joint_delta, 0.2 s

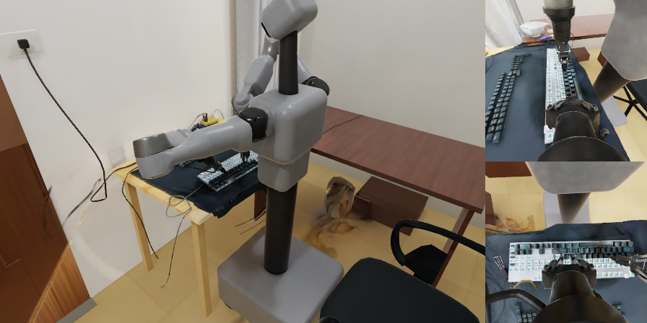R joints -121 -68 84 131 13 -9 -54, 235 -42 35, 0 0 -100, 5 100 0, 20. L joints 146 12 -91 -129 -39 14 46, 240 93 35, -12 -64 -76, -98 19 0, 0. Camera -585 946 831, 55 -65 -53, -76 -65 0

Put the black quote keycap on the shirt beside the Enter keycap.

R497499497499498499502489 L503501503501504505497500
